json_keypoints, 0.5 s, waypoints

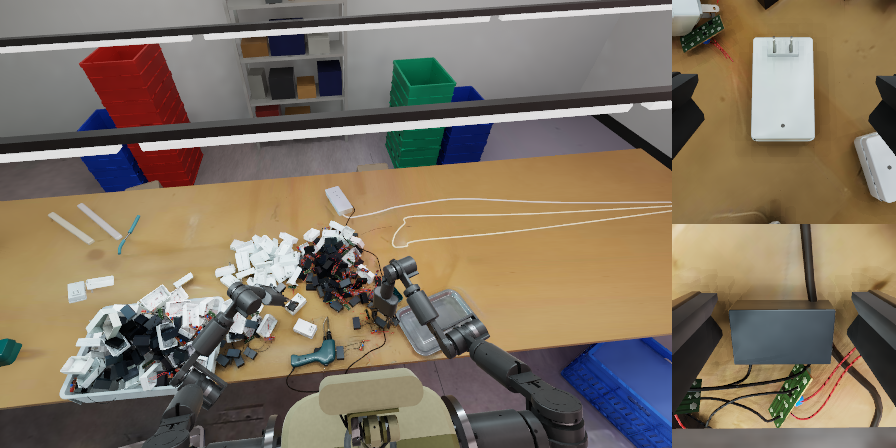R 497 -160 14, 0 0 -100, -71 -70 0, 62. L 594 211 96, 37 -38 -85, -72 -70 0, 76. Camera -98 48 1245, 69 -4 -73, -9 -100 -3
{"right": {"points": [497.0, -160.5, 134.4, 526.0, -131.4, 14.4, 467.4, -189.0, 14.4]}, "left": {"points": [549.4, 256.2, 197.3, 559.6, 177.3, 95.5, 628.6, 244.0, 95.9]}}

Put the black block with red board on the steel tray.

{"right": {"points": [497.7, -160.5, 135.1, 505.2, -152.5, 15.1, 489.7, -167.8, 15.1]}, "left": {"points": [549.6, 256.1, 197.4, 559.3, 176.7, 95.6, 629.2, 244.3, 96.0]}}
